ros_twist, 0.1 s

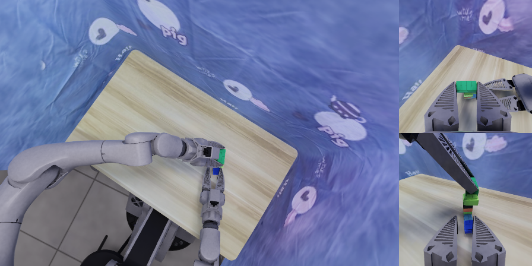R 484 -135 55, 76 25 -60, 31 -95 0, 46. L 549 -126 144, 19 -60 -78, -95 -31 1, 61. Camera 498 -51 1012, 11 5 -99, 43 -90 0

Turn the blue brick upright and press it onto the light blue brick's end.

right_twist: {linear: {x: 0.024, y: 0.008, z: -0.028}, angular: {x: 0.00, y: 0.00, z: 0.00}}
right_gripper: {position: 0.045}
left_twist: {linear: {x: 0.002, y: 0.004, z: -0.003}, angular: {x: 0.00, y: 0.00, z: 0.00}}
left_gripper: {position: 0.055}
